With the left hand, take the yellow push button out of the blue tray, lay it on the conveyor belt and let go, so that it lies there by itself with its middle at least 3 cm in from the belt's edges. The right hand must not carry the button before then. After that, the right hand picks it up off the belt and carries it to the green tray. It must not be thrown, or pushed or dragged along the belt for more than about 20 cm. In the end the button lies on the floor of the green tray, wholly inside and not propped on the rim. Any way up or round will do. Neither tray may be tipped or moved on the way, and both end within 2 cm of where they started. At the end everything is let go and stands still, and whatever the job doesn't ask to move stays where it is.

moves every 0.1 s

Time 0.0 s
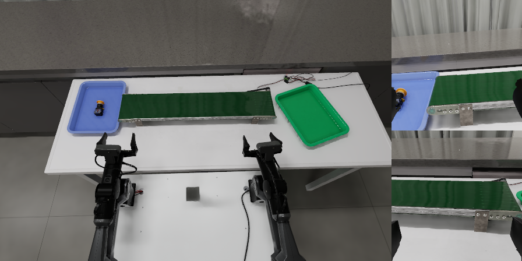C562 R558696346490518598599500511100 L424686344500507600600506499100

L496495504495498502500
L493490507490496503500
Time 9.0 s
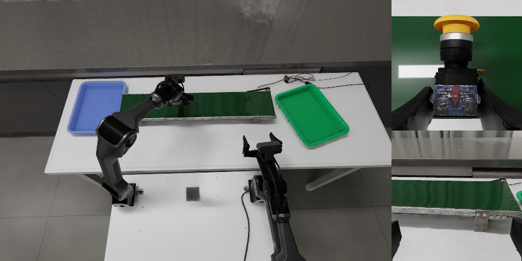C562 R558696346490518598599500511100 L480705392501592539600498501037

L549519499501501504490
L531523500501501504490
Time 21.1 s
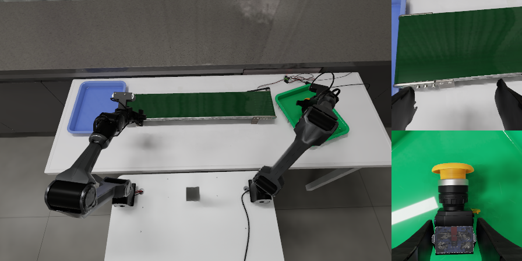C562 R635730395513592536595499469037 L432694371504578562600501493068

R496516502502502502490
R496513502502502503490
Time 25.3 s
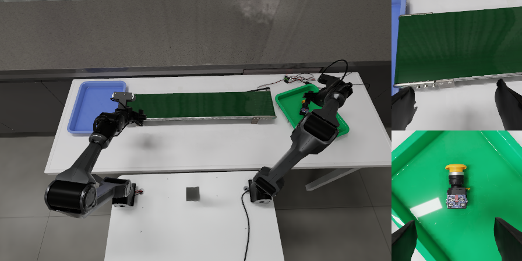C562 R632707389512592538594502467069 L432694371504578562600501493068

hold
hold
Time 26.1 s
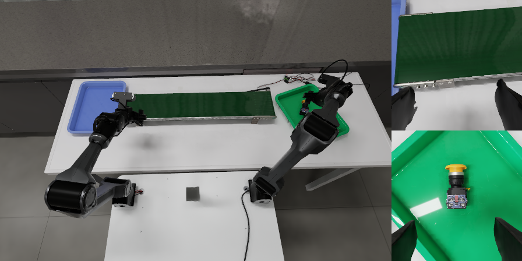C562 R632707389512592538594502467069 L432694371504578562600501493068

hold
hold
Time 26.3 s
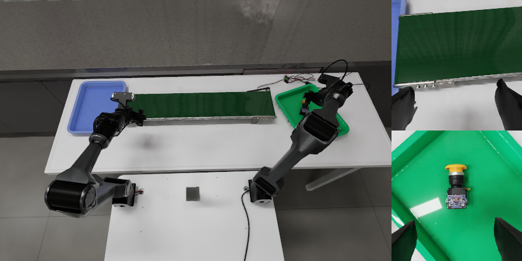C562 R632707389512592538594502467069 L432694371504578562600501493068

done
